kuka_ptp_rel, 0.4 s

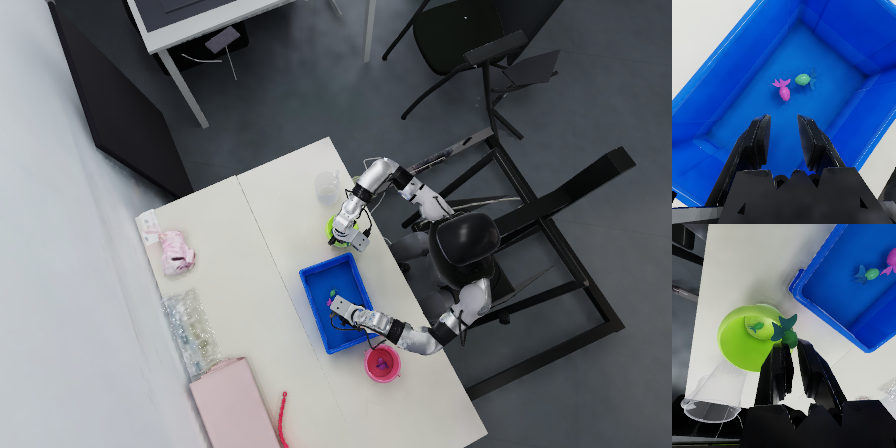R joints -93 -77 93 -5 7 -2 64, 270 -196 137, 3 4 -100, 81 59 5, 15. L joints -74 33 -57 21 -59 59 -11, 346 18 83, 29 -42 -86, -79 -61 3, 29. Camera 412 123 1427, -11 -28 -95, -94 35 0

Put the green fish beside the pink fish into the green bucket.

R: PTP_REL {A1 6.17, A2 -4.80, A3 -1.19, A4 4.51, A5 -3.84, A6 -9.31, A7 -1.55}
R: GRIP(7.3)
L: PTP_REL {A1 -0.97, A2 -3.26, A3 -0.79, A4 4.05, A5 1.07, A6 -1.26, A7 -0.47}
L: GRIP(29.6)
